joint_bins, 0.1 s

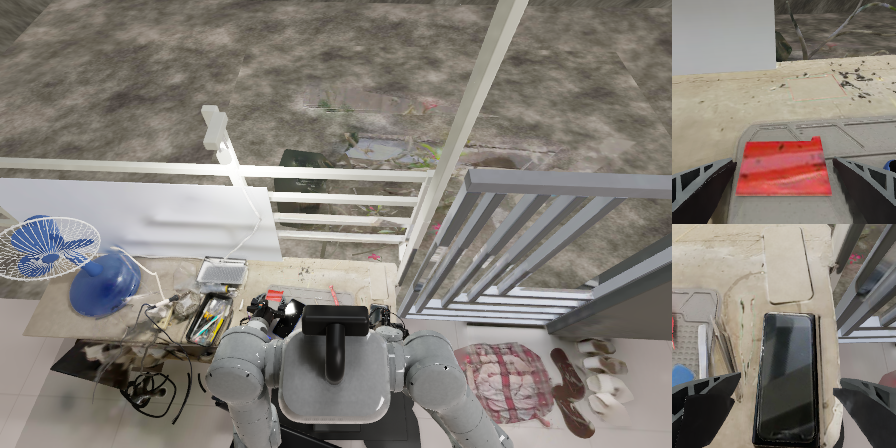R joints -129 -57 63 -134 52 33 -58, 209 -157 102, 50 -4 -87, -8 -100 0, 74. L joints 118 -90 -108 -88 7 -1 -26, 333 264 13, 83 -14 -53, -16 -99 0, 72. Camera -112 -11 1338, 52 2 -86, 3 -100 -1

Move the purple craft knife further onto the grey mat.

128 128 128 128 128 128 128 240 132 127 128 117 127 136 127 235
